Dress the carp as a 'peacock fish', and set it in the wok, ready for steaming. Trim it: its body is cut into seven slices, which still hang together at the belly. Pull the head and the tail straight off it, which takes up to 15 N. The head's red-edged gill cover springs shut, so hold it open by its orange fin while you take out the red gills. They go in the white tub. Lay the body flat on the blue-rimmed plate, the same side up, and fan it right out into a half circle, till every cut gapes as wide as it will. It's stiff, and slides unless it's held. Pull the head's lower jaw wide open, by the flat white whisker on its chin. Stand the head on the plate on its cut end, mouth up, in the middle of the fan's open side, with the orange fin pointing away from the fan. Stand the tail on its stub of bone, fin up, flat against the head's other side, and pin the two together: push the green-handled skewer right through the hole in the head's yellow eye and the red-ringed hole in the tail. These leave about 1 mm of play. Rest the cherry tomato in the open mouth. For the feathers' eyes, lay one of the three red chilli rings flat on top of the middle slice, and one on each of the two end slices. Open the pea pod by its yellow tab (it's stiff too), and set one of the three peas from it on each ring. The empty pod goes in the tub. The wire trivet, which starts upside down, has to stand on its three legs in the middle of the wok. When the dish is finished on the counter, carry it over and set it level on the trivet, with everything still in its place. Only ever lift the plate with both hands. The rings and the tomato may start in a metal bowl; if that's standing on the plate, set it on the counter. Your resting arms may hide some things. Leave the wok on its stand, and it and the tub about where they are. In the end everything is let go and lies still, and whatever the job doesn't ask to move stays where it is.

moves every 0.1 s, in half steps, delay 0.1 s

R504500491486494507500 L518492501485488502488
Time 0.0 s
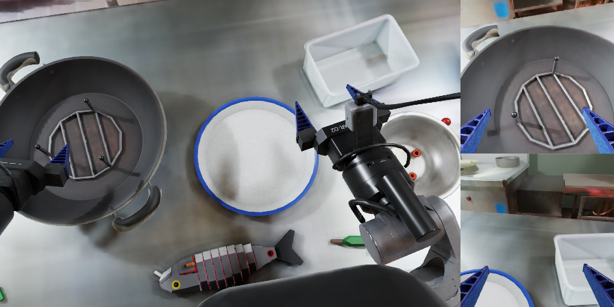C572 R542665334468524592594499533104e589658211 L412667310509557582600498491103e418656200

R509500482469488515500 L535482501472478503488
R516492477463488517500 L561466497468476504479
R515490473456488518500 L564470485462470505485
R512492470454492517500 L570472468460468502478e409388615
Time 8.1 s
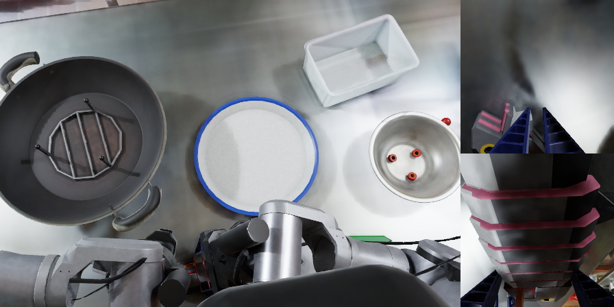C572 R484708253461592490524500403072e577658247 L466704261495598517515484597018e403619244

L502454499490488483531
L515478481483480479527
L524492461479470476540
L530496454477462476539
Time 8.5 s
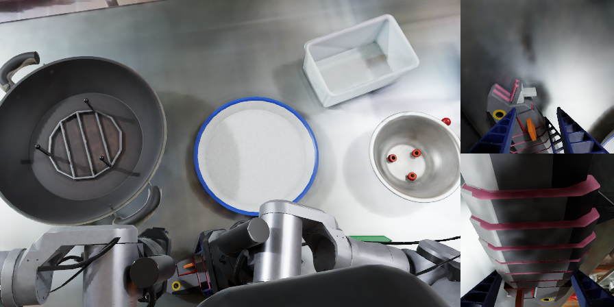C572 R484708253461592490524500403072e577658247 L468698258506599508503492600053e399614241

L537500462486464476531e483524461
L540500479495468478513e488530460
L528508487501478482500
L513516497505486487500
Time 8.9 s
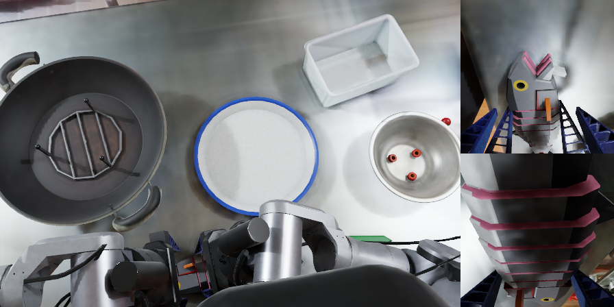C572 R484708253461592490524500403072e577658247 L477698252523597505478501598089e395618234

L500514498503494495500
L500506494
hold
hold
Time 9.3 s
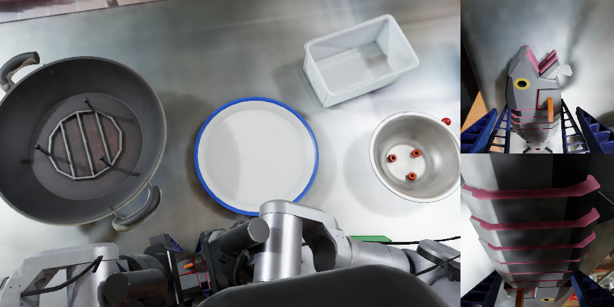C572 R484708253461592490524500403072e577658247 L477699252526596507475500597089e394619231

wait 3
L500514498500498502500
L502526499500496502500
L505528495
L503520497498496500500
L504516499
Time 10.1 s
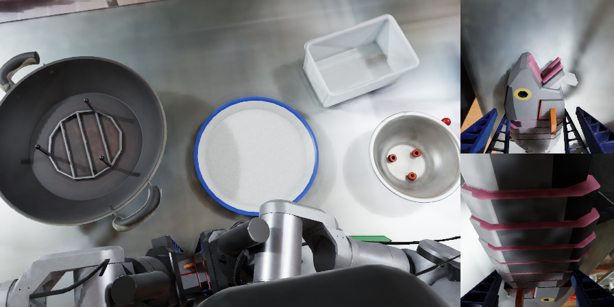C572 R484708253461592490524500403072e577658247 L478703252524597507474500596089e395622230

L506514501
L506512501
L504512501
L504514501
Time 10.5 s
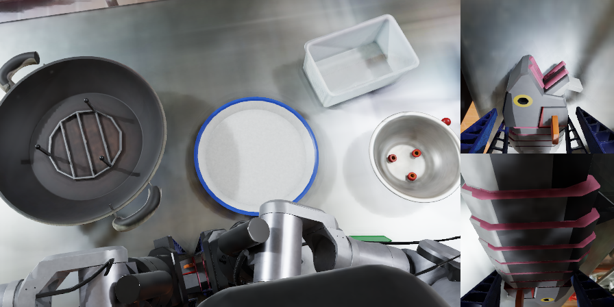C572 R484708253461592490524500403072e577658247 L478706252525597507473500596089e396624230

L504514499
L504508501
L502504500500500500460
L502502500500500500460
